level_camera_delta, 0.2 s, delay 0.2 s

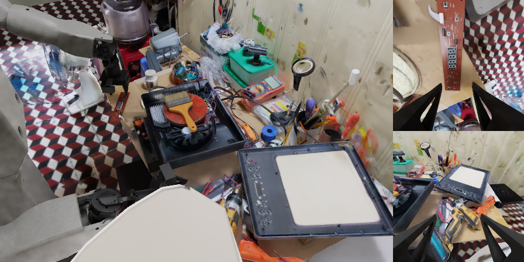R -16 646 369, 85 37 37, 42 -4 -91, 89. L -325 798 942, 1 100 -1, -100 1 5, 61. Camera 835, 0 74 67, 100 0 0

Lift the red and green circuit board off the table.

R500500500 L504504498501501500501
